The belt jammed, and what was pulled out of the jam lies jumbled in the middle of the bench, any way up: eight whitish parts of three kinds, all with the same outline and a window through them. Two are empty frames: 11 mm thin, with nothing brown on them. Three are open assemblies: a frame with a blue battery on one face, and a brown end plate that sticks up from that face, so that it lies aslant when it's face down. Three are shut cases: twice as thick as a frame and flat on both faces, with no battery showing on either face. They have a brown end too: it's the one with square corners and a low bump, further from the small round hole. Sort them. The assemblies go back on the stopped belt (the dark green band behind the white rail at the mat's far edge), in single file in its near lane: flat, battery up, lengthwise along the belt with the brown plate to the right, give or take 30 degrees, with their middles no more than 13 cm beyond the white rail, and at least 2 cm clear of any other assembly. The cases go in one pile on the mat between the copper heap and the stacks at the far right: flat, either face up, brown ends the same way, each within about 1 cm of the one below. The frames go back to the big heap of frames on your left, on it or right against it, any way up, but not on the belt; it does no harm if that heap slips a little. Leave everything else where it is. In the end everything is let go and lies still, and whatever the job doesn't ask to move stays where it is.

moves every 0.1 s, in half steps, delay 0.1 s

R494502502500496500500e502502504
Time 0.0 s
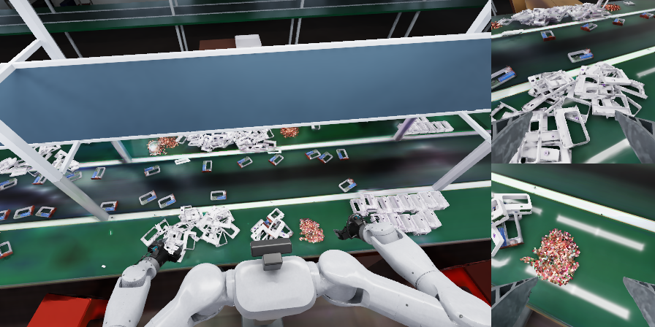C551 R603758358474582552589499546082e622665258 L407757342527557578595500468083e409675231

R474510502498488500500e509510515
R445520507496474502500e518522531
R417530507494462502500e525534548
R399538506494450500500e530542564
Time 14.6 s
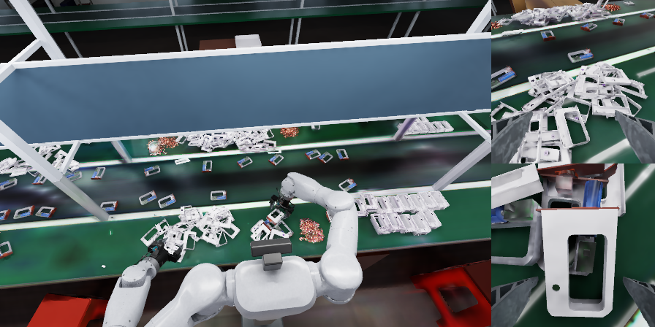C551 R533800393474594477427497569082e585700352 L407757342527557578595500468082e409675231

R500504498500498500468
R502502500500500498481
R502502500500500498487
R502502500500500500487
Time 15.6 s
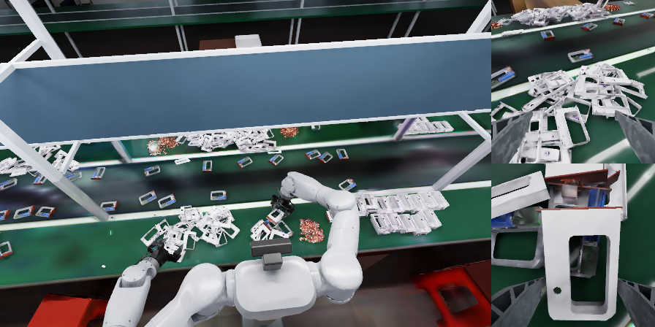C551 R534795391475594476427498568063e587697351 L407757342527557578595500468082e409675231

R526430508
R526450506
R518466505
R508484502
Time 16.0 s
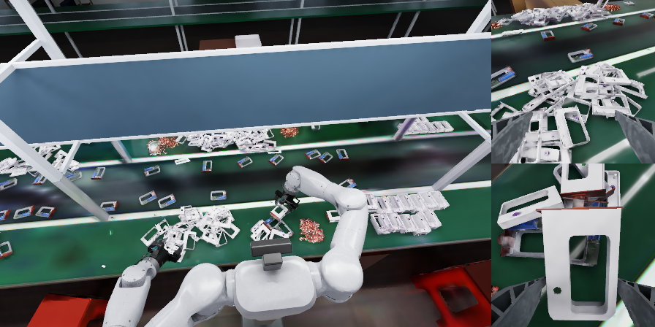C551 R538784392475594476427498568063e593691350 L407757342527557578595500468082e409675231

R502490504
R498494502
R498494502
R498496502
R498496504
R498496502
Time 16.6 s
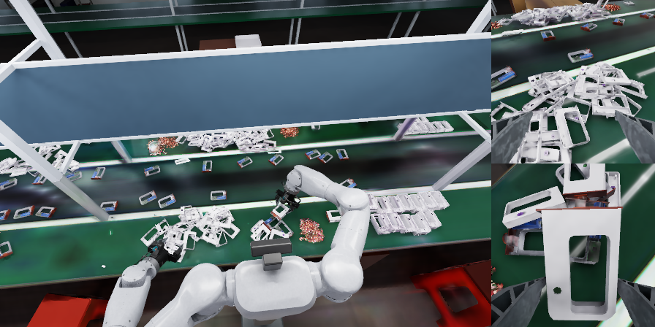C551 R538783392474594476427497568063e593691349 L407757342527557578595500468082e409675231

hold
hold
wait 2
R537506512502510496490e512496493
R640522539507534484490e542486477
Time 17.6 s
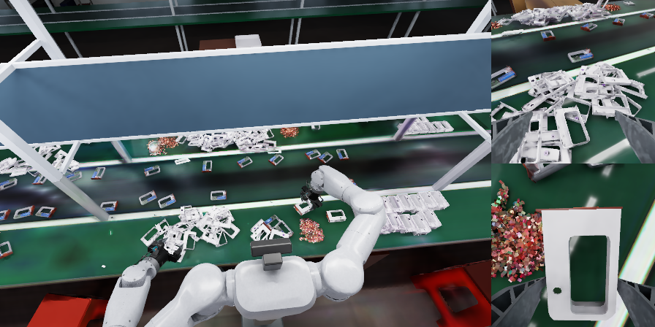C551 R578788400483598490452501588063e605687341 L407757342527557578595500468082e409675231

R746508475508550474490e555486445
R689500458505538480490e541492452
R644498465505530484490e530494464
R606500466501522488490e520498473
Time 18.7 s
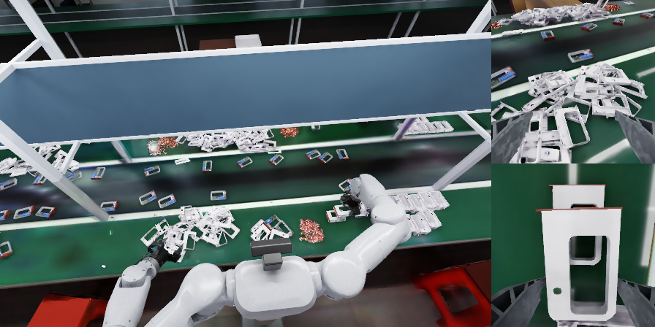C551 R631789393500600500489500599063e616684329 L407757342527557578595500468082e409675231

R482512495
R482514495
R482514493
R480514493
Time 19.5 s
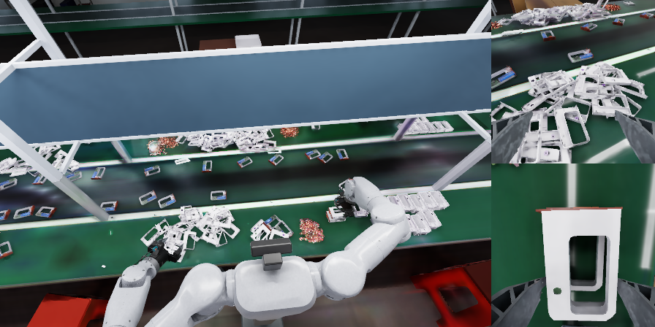C551 R624793393500600500489500599064e616685330 L407757342527557578595500468082e409675231

R496520496
R500516496
R502508498500498500514
R500504498500498500512
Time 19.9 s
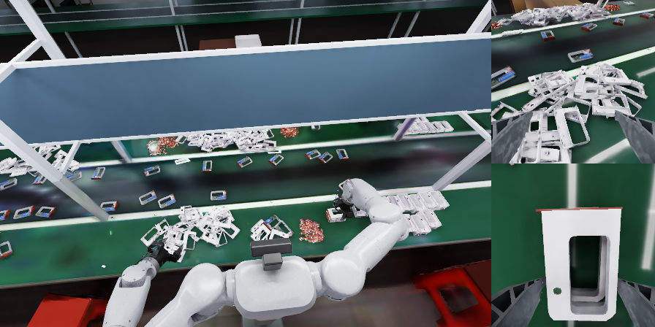C551 R623797392500600500489500599065e615686331 L407757342527557578595500468082e409675231

R502502498500500500509
hold
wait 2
R500490498
R500478498
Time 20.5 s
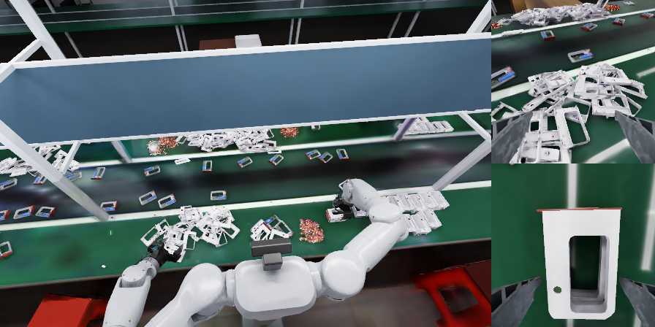C551 R623797392500600500489500599075e616686330 L407757342527557578595500468082e409675231

R500450500
R498428500
R492418505502500500507
R486418505502500500507
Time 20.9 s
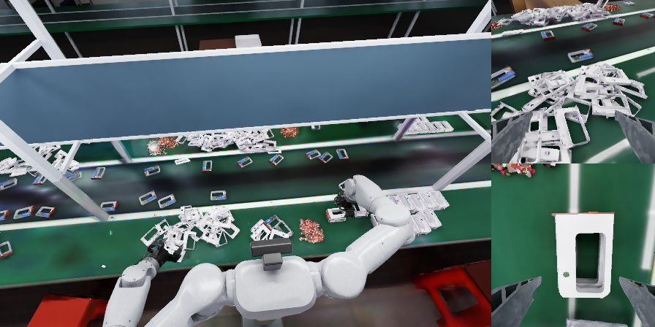C551 R623787391501600499489501599076e618682327 L407757342527557578595500468082e409675231

R488440505
R492460505
R496480502
R498490504
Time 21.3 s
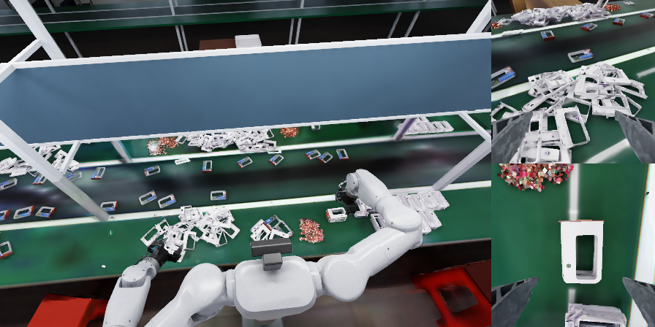C551 R621776391500600500489500599081e621678323 L407757342527557578595500468082e409675231

hold
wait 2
R486500507500498500500e498500506
R443508520502492498500e487498521
R380518531504482496500e473498542
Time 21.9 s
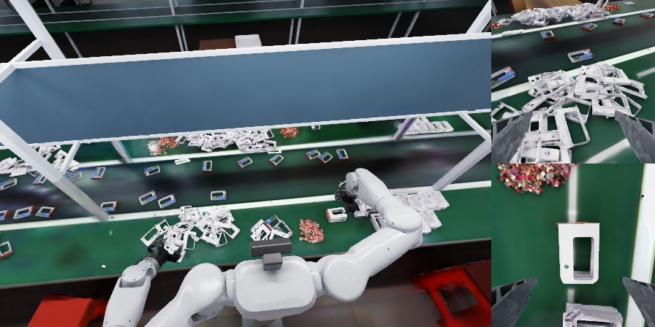C551 R619776393501600501488500599081e620678324 L407757342527557578595500468082e409675231

R318526531504470496500e458500562
R273534514506462496500e441504575
R240542484506456498500e429510580
R225542445506452500500e417518581
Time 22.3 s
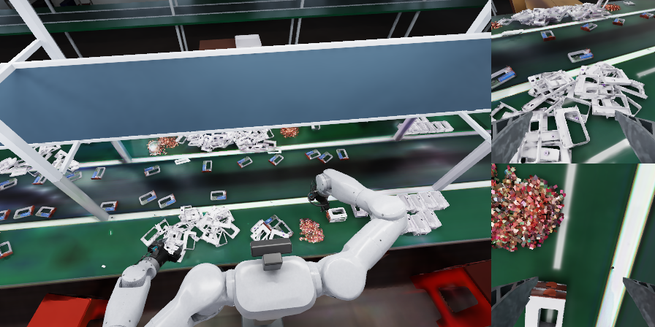C551 R582781398503600507470495595081e611678335 L407757342527557578595500468082e409675231

R227536409506450504500e411524575
R247526378506452506500e410528565
R280514364505456510500e413530553
R322504365503462510500e423528541
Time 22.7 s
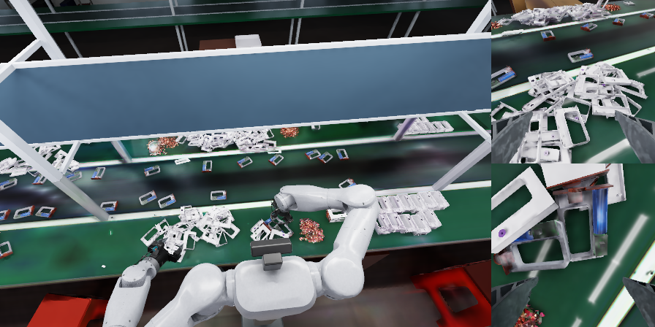C551 R526787378496599514441487579081e594683349 L407757342527557578595500468082e409675231

R375498386502470508500e438524528
R424498425502480506500e461516516
R468500468500492504500e484506505
R491500491
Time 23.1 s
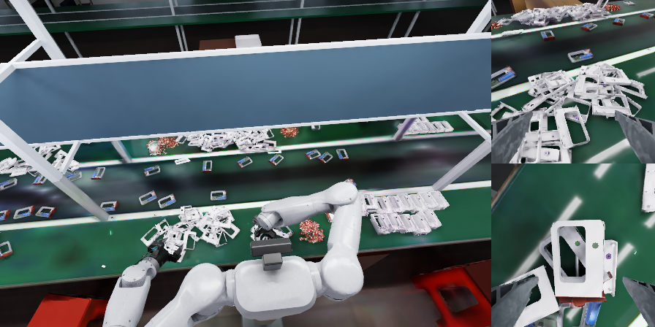C551 R510786363490598514431483570081e585686354 L407757342527557578595500468082e409675231

hold
hold
hold
R498506500
R498514500502498502500
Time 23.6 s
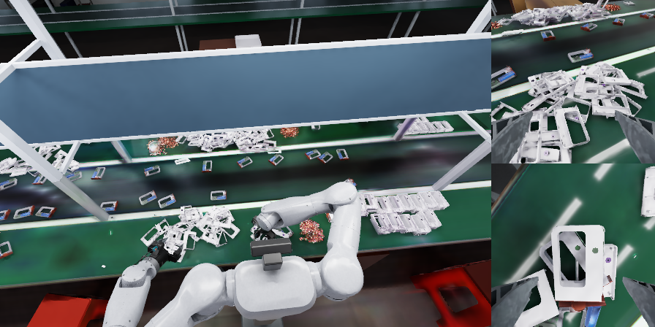C551 R509786362490598514431483570081e584686354 L407757342527557578595500468082e409675231

R498520500
R500524498500498502500
R500524500
R502524500500500502500
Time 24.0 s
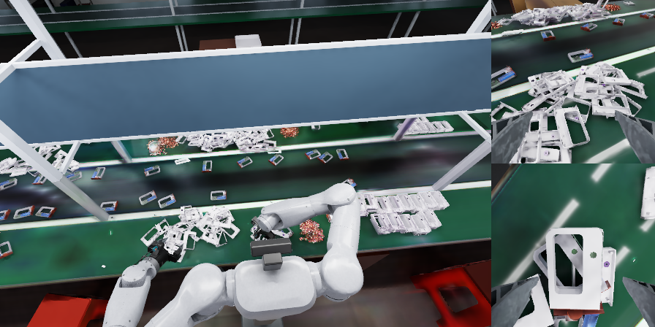C551 R508790363488598515430480569081e584688354 L407757342527557578595500468082e409675231

R500524500
R500524500
R500524500
R500522500
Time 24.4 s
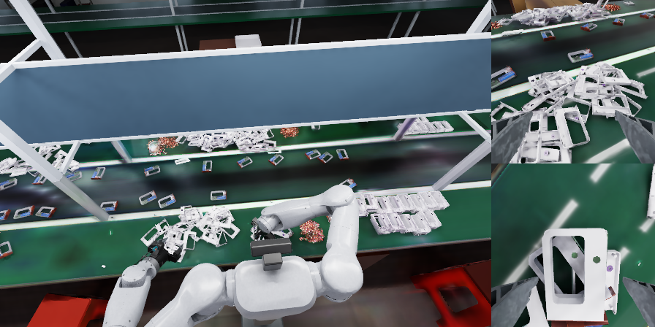C551 R508794363486598515431480569081e583691354 L407757342527557578595500468082e409675231

R500518500
R500516500
R500510500500500500469
R502506498500500500469
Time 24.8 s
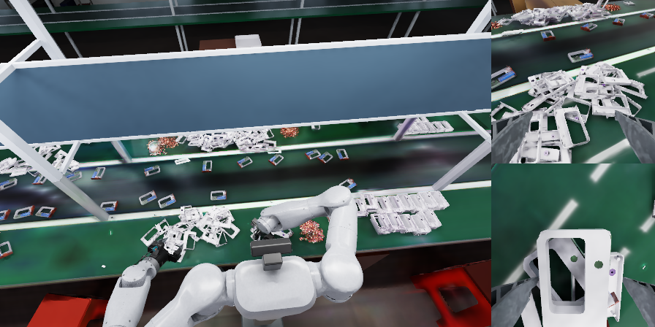C551 R507797364486598515431480569075e582693354 L407757342527557578595500468082e409675231

R502502498500500500482
R502502498500500500487
R502502498500500500487
R502502498500500500487
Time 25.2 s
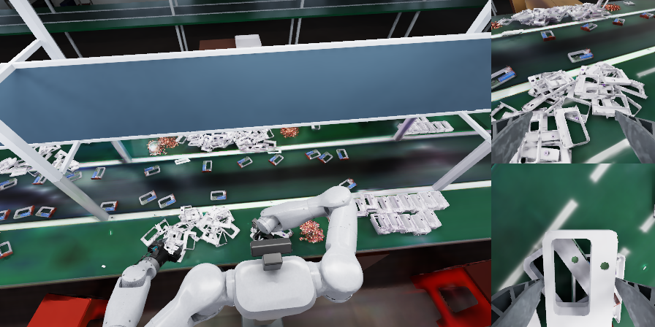C551 R507797364486598515431479569064e582693354 L407757342527557578595500468082e409675231

R502490498
R502476498
R506448504
R507426508
R509436513
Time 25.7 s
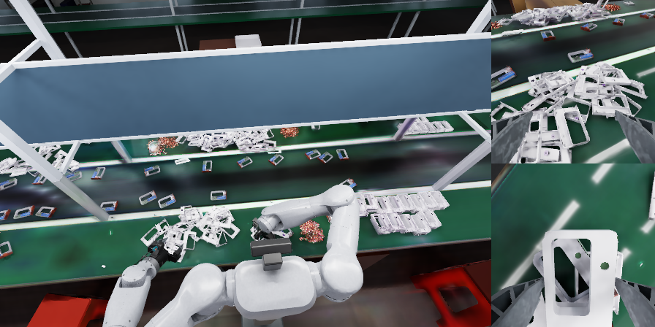C551 R508791363487598514430481569064e584690354 L407757342527557578595500468082e409675231

R513456511
R510478507
R502490504
R498496502
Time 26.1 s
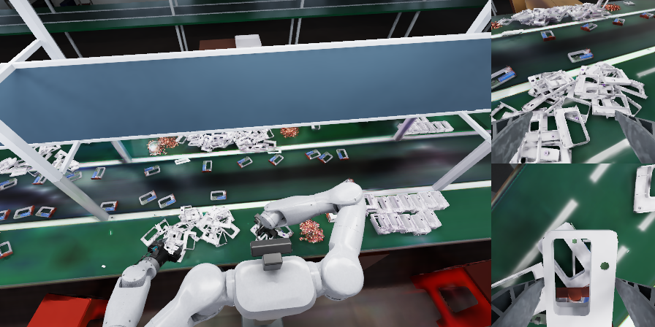C551 R510784364487598515431480569064e588684353 L407757342527557578595500468082e409675231

hold
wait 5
R500500506504496500490e498494502
R501500520510486501490e494484502
R502500538520472499490e490468503
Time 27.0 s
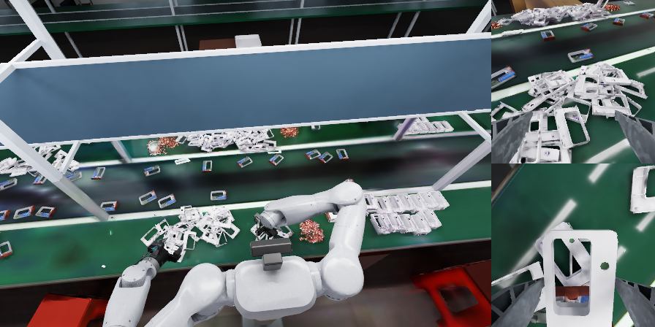C551 R510783365485597517429478567064e588683353 L407757342527557578595500468082e409675231

R505498552526460500490e486450505
R510494559528448498490e482434501
R526490560528442496490e480422497
R543488555525438492490e481414491
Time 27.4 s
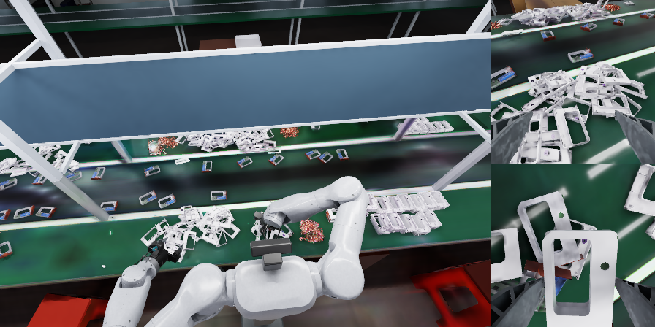C551 R510783374477593527412468536064e585673353 L407757342527557578595500468082e409675231

R565486544519438485490e479410485
R588480534511442481490e479408477
R615476521503448476490e480406469
R633468514498456472490e480412463
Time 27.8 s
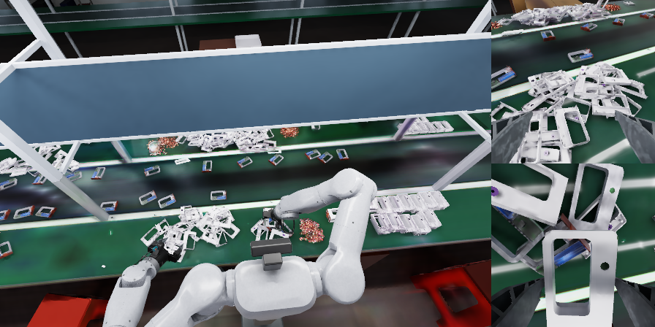C551 R523780380473593524404474490063e581656349 L407757342527557578595500468082e409675231

R644460505492466469490e483420459
R640456501490478473490e485430459
R624454498489488477490e488444461
R598460496491494481490e492458469
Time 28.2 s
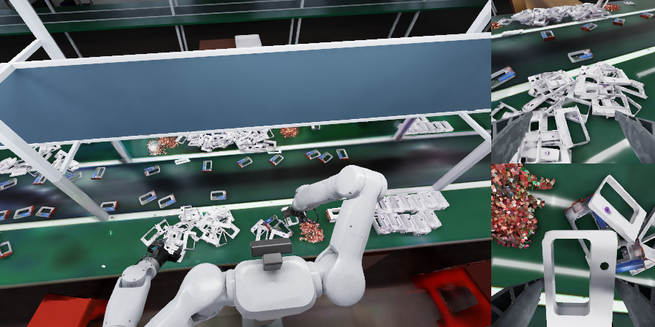C551 R550773378486598511405490470063e578641342 L407757342527557578595500468082e409675231

R560474500497498488490e493474482
R526488502e497490492
R506496500
hold
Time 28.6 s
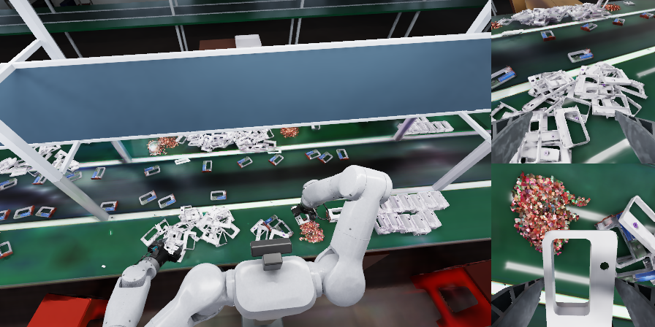C551 R560769378493599508405496468063e577636338 L407757342527557578595500468082e409675231

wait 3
R510504507502498498490e498504504
R532514528508494495490e495510510
R559524556517488491490e491520519
R586532573523480485490e486530529
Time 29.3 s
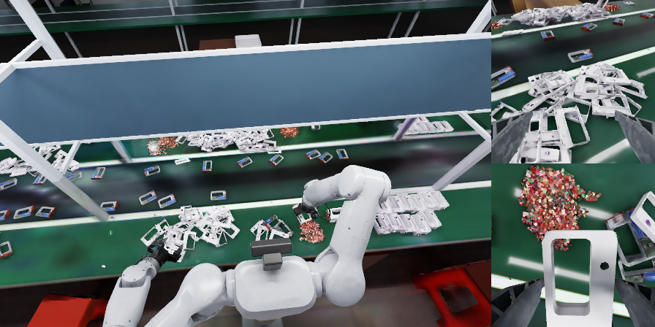C551 R566771384496599514407501463063e576638340 L407757342527557578595500468082e409675231

R603536581525472482490e482538535
R609536579525460480490e478548539
R608536569519448477490e475554541
R601534550511436477490e473560540
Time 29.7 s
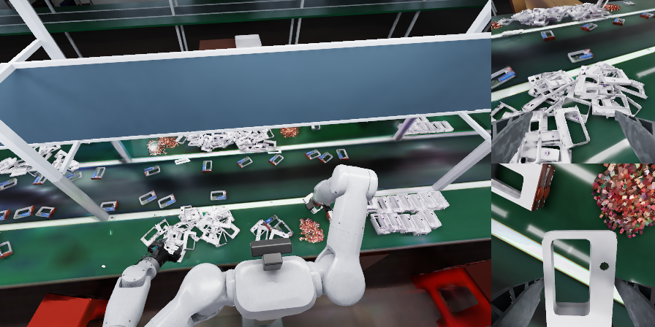C551 R584776399501595531420519443063e573645346 L407757342527557578595500468082e409675231

R588534528501428478490e474564538
R576536499487424479490e474566534
R564534474477424481490e476566531
R559530458471428484490e476562525
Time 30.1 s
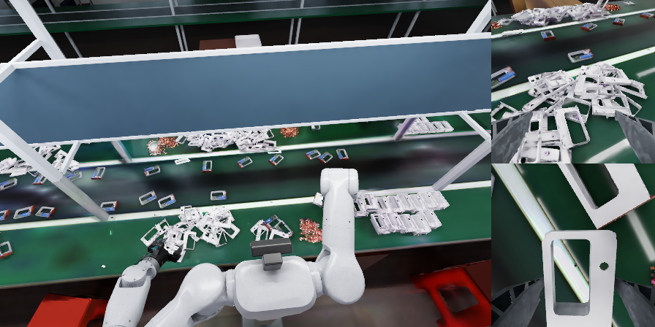C551 R600782403497596529464526411063e569657353 L407757342527557578595500468082e409675231

R553524445467436486490e481556519
R547516445467448486490e483548515
R537510454471462490490e485536509
R522504471482476493490e492524505
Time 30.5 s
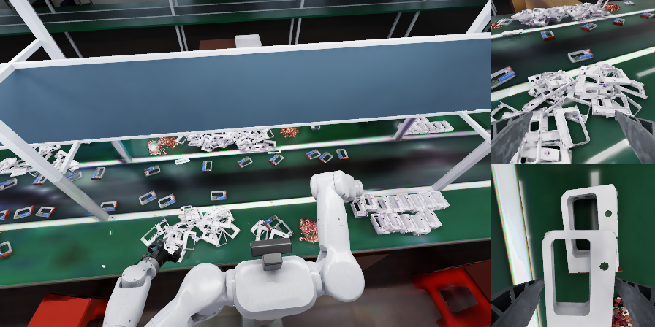C551 R610786393498600505506506400063e565666357 L407757342527557578595500468082e409675231

R511502489492490496490e496510502
hold
hold
hold
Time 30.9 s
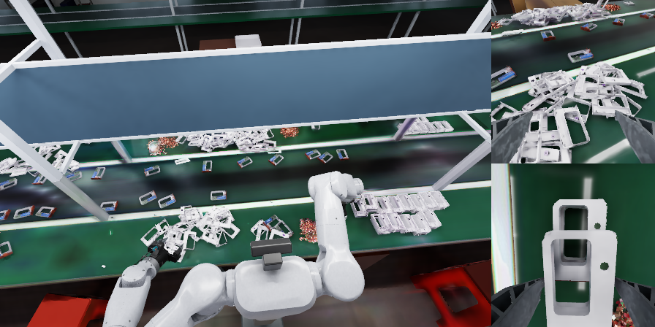C551 R612786391500600500514500401063e564669357 L407757342527557578595500468082e409675231

hold
R508504500
R516504501
R522506501
R526506500
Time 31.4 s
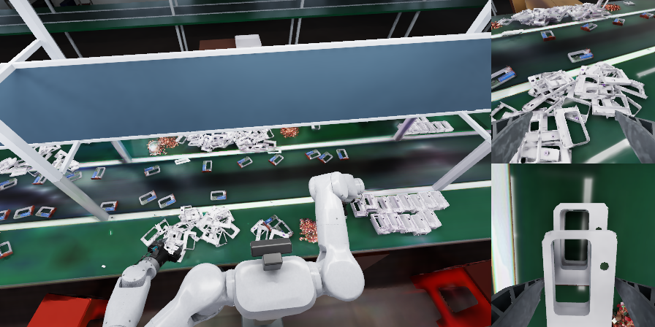C551 R613787391500600500514500401063e566670357 L407757342527557578595500468082e409675231

R526506500e536502496
R526506500e538502494
R518510505
R516514503
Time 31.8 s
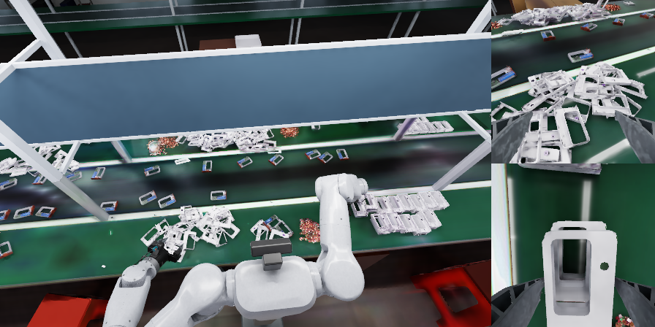C551 R618788391501600499514499401063e571671357 L407757342527557578595500468082e409675231

R508518498
R502516498
R498510498500500502514
R498504500500500502512
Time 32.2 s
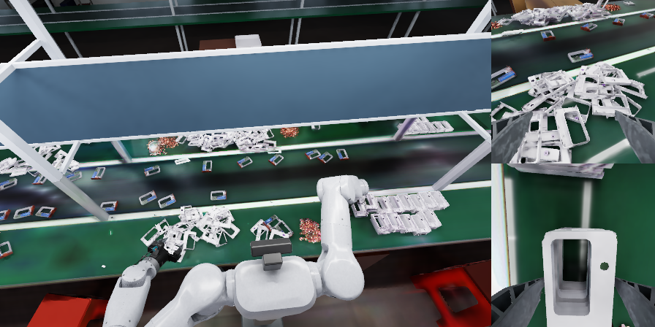C551 R620791392500600499514499401065e573673357 L407757342527557578595500468082e409675231

R498502500502500502509
hold
hold
hold
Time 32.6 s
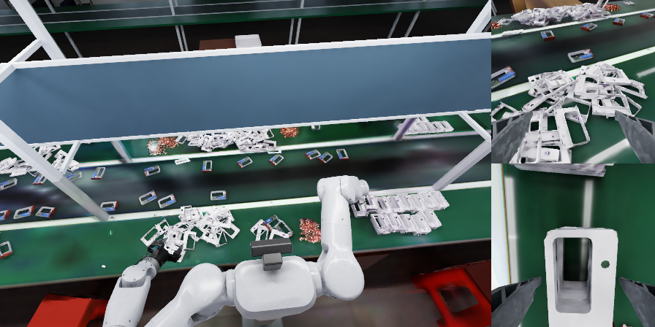C551 R619791392500600500514500401075e573673357 L407757342527557578595500468082e409675231

R500488500
R500478500
R500450502
R498428502e499436486
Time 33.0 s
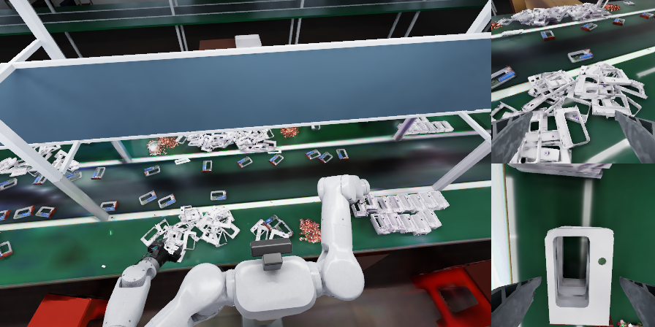C551 R619788391499600500514500401075e573671356 L407757342527557578595500468082e409675231

R492416505500500498506e497424482
R484418507502502500506
R486440507504500500505
R492460505
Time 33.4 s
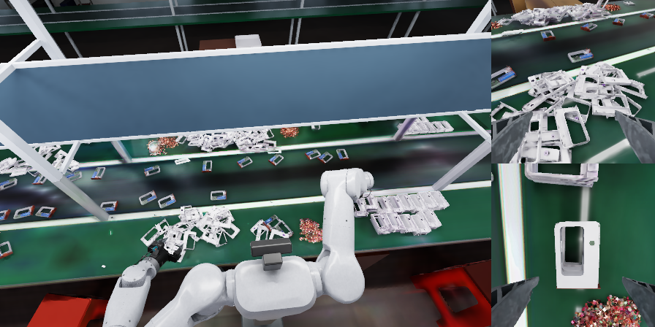C551 R618772391500600500514500401081e572658353 L407757342527557578595500468082e409675231

R496480502
R500492502e506490494
hold
hold
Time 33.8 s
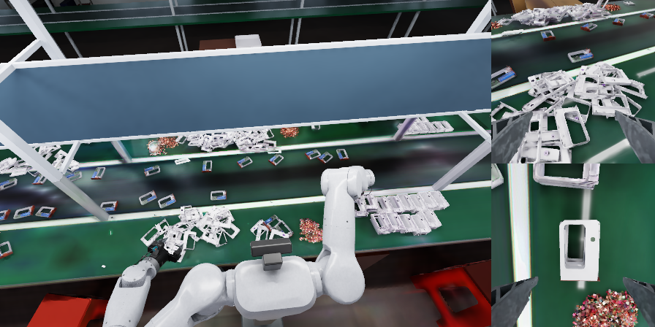C551 R617770391500600500514500401082e571655352 L407757342527557578595500468082e409675231

hold
hold
L502502502e498500502
L509508509498504500500e491504509
L521516519496508500500e481506521
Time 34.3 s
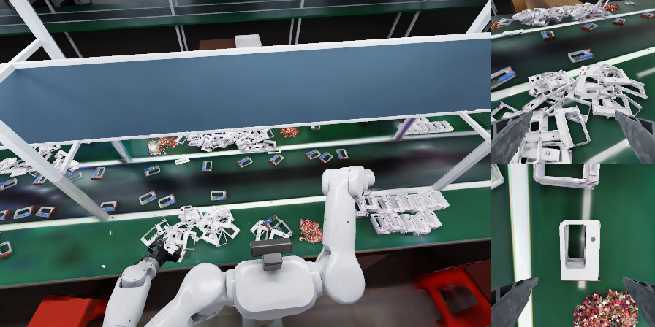C551 R617770391500600500514500401082e571655352 L407758342527557577594500467082e408675233

L532522528494510500500e472510534
L544530535494514502500e463512544
L558536542492518503500e458516558
L569540546490522503500e456518569
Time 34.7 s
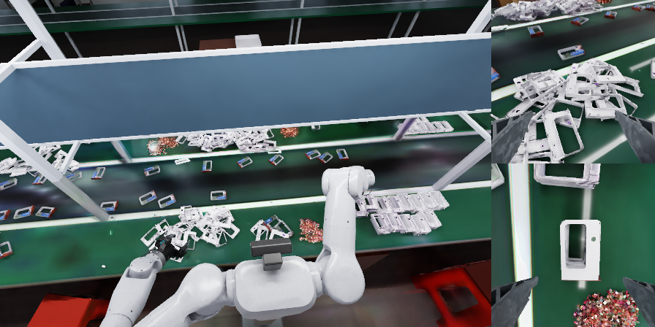C551 R617770391500600500514500401082e571655352 L414763348532561573592499460082e403677239

L581542549490526503500e455520583
L589544550492528507500e456522593
L597546548491532509500e462522604
L607546545491534511500e467524614
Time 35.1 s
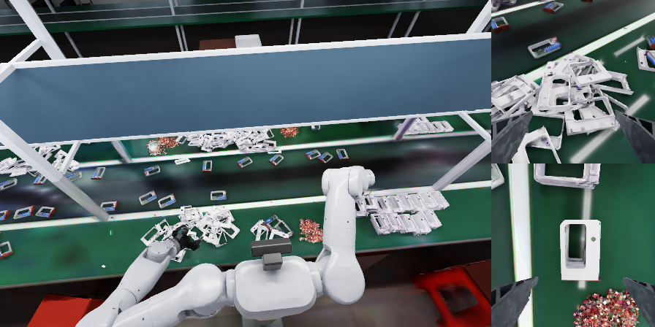C551 R617770391500600500514500401082e571655352 L430772357541567562583500445082e394681256

L612546541493536516500e476522623
L618542535495538518500e488522630
L625542528497540518500e500522634
L627538524501540520500e514518637
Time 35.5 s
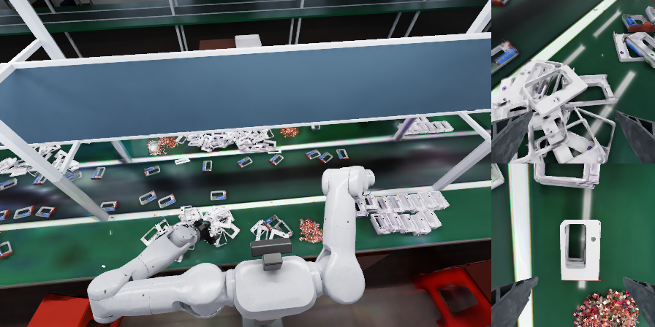C551 R617770391500600500514500401082e571655352 L452781365546575548567506426082e391686280

L623532520503542522500e528514638
L626526512507544522500e540512633
L624524508511542523500e554510630
L624520502513542523500e565508622
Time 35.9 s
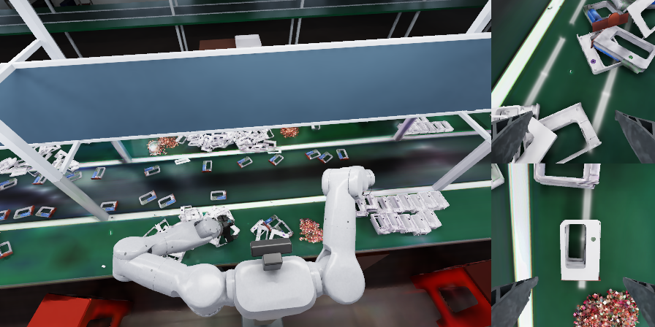C551 R617770391500600500514500401082e571655352 L476787369545581537542518411082e396689307

L619516495515544523500e573506613
L615510491517542521500e582502601
L611506487521540517500e587500592
L605504482521540515500e589498578
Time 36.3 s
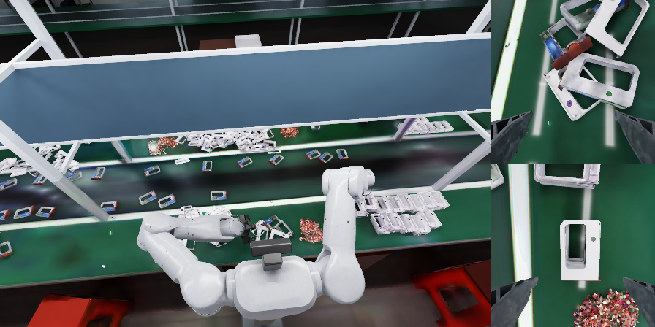C551 R617770391500600500514500401082e571655352 L499790368542584534511533406082e411690329

L598502478519536515500e588498568
L589498479521534513500e587498555
L582496477519532509500e579496545
L569496478517526509500e572496535
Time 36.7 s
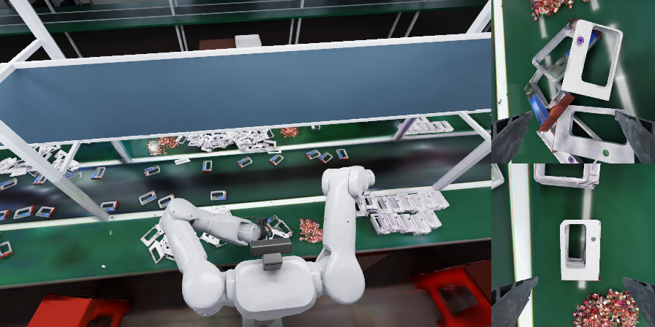C551 R617770391500600500514500401082e571655352 L518790364543583536484546413082e428689342

L559494482516522507500e563496526
L549494481514520505500e551496519
L533496488510514503500e537498512
L521498491506508502500e522498507
